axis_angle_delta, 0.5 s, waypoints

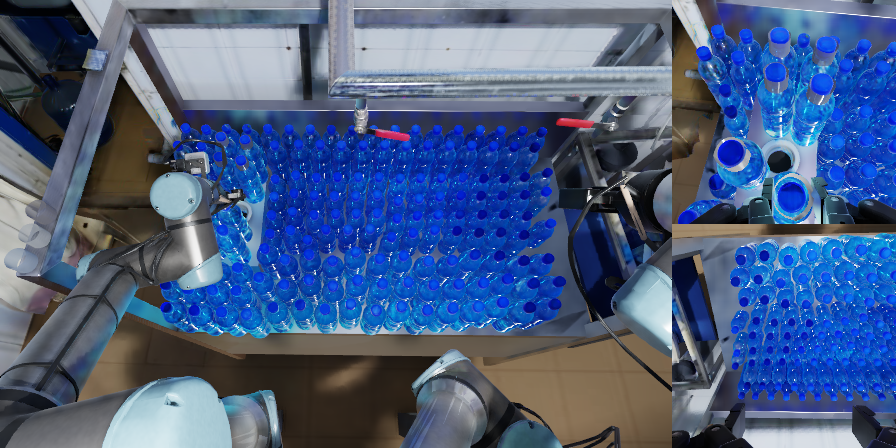R 370 -379 518, 48 -3 -88, 3 100 -2, 88. L 517 287 224, 44 6 -90, 13 -99 0, 34. Camera 82 2 1064, 41 1 -91, 1 -100 -1

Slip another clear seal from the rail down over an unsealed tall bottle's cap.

right gripper: 8.8
left position: 0.0 0.0 -2.7; gripper: 0.0
